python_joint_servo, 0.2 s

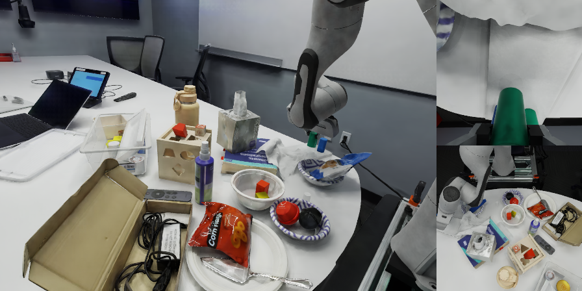R joints 15 41 -45 -133 0 171 -58, 429 -332 97, -8 -46 -88, 99 -14 -2, 29. Camera 81 568 459, 62 -64 -44, -70 -71 6
arm.servo_j([0.260, 0.720, -0.777, -2.328, 0.006, 2.981, -1.013])
arm.gripper.move(0.029)

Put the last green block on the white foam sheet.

arm.servo_j([0.216, 0.800, -0.745, -2.256, 0.020, 2.999, -0.993])
arm.gripper.move(0.022)
